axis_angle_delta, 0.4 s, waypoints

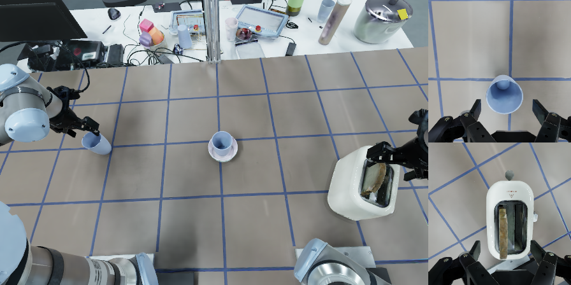R 321 -457 243, -3 -5 -100, -48 -87 5, 87. L 542 502 140, 0 0 -100, 1 -100 0, 88. Camera 180 -6 799, 42 3 -91, -4 -100 -5

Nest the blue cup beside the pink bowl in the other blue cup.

right position: -0.1 0.0 5.5; rotation: -0.58 -0.82 0.01 0.1; gripper: 8.7
left position: 0.0 0.0 0.0; gripper: 8.7
